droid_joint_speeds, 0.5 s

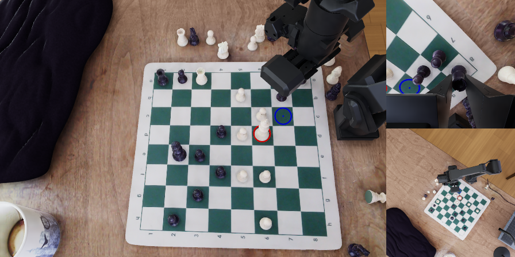R joints -46 60 29 -59 0 2, 89 -91 36, 0 0 -100, -74 -67 0, 13. Camera 238 233 578, 9 -36 -93, -100 -3 -8

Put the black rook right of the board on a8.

[-0.02, 0.00, -0.02, 0.02, 0.00, -0.02, 0.92]
